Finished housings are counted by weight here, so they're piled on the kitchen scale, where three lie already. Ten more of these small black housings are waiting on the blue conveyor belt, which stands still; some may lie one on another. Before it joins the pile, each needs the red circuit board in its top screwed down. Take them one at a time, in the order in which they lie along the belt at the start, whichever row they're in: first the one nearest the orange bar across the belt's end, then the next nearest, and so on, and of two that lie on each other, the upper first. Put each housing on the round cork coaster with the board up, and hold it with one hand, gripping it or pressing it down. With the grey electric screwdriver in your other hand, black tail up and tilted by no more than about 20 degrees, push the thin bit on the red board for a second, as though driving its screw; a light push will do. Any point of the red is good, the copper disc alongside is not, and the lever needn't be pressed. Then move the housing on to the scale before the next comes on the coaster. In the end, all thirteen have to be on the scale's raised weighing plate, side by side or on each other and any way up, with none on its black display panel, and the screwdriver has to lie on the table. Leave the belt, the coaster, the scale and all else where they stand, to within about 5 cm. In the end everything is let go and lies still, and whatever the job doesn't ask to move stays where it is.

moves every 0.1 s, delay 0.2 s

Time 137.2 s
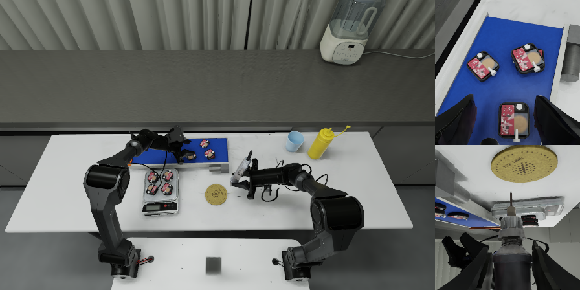C556 R515702347416551515483501402033 L472707388565569531531513406050

L499536499492499501500
L499533499493499501500
L500529499494500501500
L500524500495500502500
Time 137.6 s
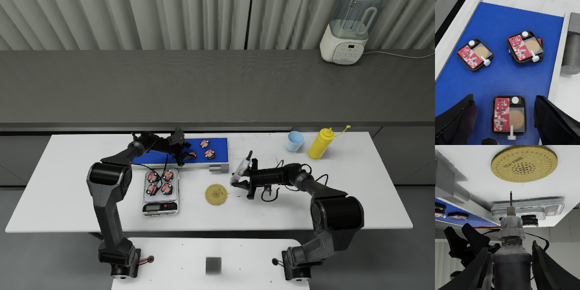C556 R515702347416551515483501402033 L472714387565571526531507405050

L499521501496500502500
L500514501
L500509502
L500506502500500501474
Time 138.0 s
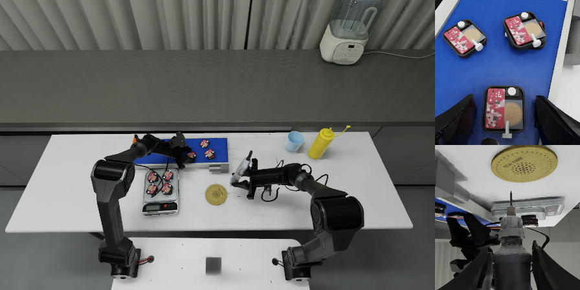C556 R515702347416551515483501402033 L472720386565573523531503405050

L500505502500500501474
L500505502500500501485
L500505502500500501489
L500505502500500501489
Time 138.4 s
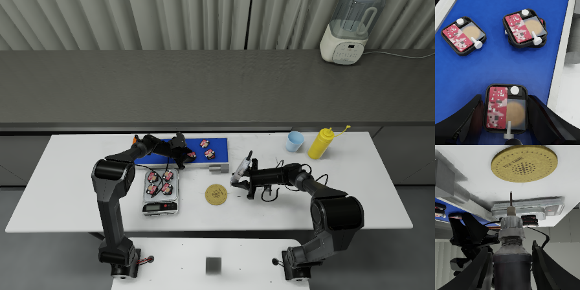C556 R515702347416551515483501402033 L472720386565573523531503405036

L500505501500500501489
L500496501501500501490
L499488501503500501490
L499479501505500500490
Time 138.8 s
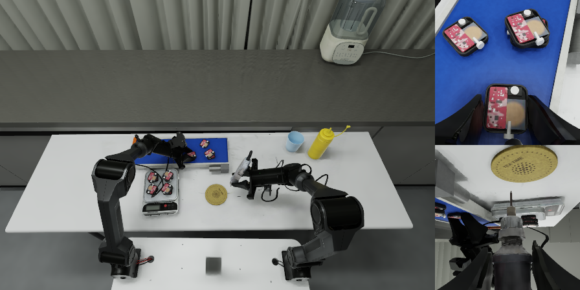C556 R515702347416551515483501402033 L472720387565573524531503405036

L499470500507500500490
L500473499506500500490
L501482498504500500490
L500491497
L500494497
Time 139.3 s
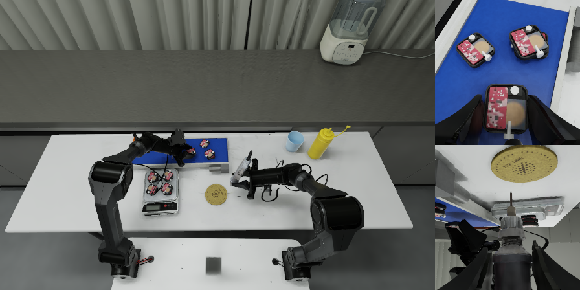C556 R515702347416551515483501402033 L472714388565571528532509405036

L500493497
L500493498
L500495498
L500497499
